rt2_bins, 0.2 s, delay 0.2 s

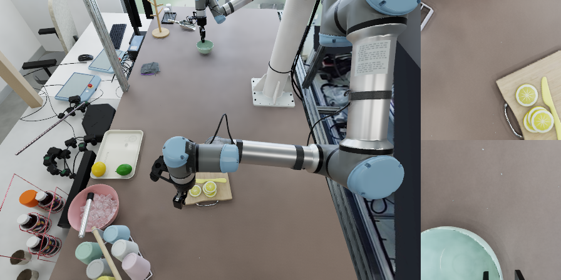R 487 -523 57, -5 21 -98, 22 -95 -21, 33. L 467 820 242, 1 -5 -100, -29 -95 5, 88. Camera 374 1117 1004, 2 -58 -82, -100 -3 0

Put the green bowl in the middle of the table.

0 128 128 127 128 128 128 254 128 128 128 128 128 128 0
